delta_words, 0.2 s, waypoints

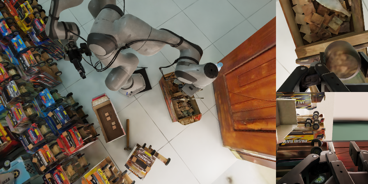R -326 911 299, 44 -5 -90, -3 -100 4, 29. L 308 966 226, 0 100 -1, 100 0 3, 53. Camera 1229, 1 98 21, 100 -1 0

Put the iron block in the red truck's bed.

R right 0 tipaway 0 open 1 L up 4 away 1 tipaway 0 close 41
